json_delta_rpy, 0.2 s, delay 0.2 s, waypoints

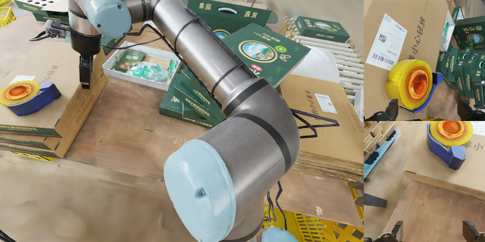R 564 218 361, -6 31 -95, 100 9 -3, 88. L 592 569 372, 12 -77 -62, 11 -62 78, 87. Camera 77 3 767, 56 -16 -81, -16 -98 8

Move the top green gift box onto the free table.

{"right": {"position": {"x": 17.1, "y": -36.9, "z": 9.3}, "rotation": {"roll": 0.3, "pitch": 0.1, "yaw": 0.1}}, "left": {"position": {"x": -0.1, "y": 0.0, "z": 0.9}, "rotation": {"roll": -0.4, "pitch": -0.4, "yaw": 0.0}}}
